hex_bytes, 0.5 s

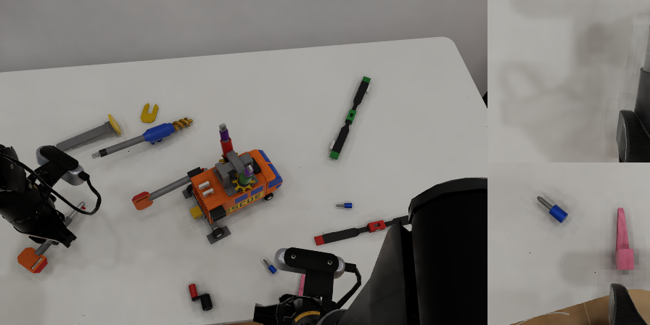R 89 662 145, 5 90 43, 99 2 -16, 27. L -314 675 267, 1 100 0, 85 -1 -53, 11. Camera 718, 0 86 51, 100 0 0

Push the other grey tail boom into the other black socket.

800800800800800800BCD802801801800800800FD2
